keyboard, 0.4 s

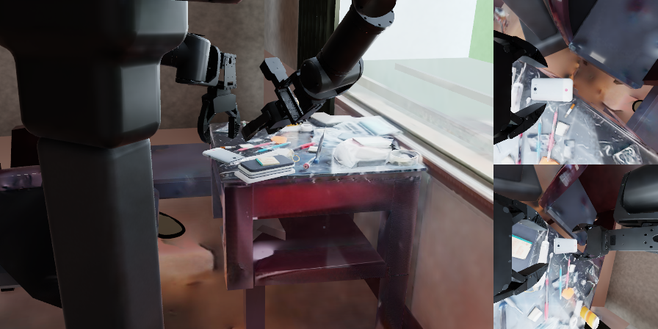R 23 384 1277, -50 64 59, 76 -1 65, 77. L -79 435 1371, 0 100 0, 76 1 65, 82. Camera 484, 0 34 94, 100 0 0

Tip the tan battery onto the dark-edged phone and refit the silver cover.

R> d23 r8 s27 x1 L> a31 r31 s19
